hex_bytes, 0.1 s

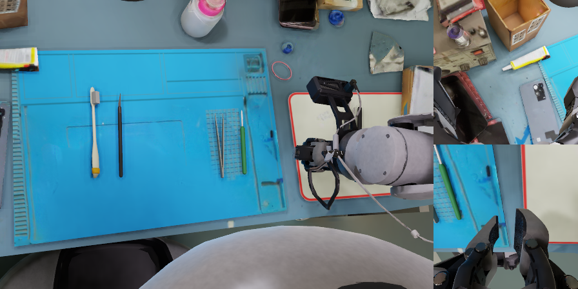R 430 794 138, -9 98 17, 100 9 0, 17. L -158 633 205, 19 58 79, 97 1 -23, 121. Camera 852, 32 93 17, 95 -33 0

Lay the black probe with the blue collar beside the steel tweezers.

83C8C97FC7D87F981ADB3800800800800800800000
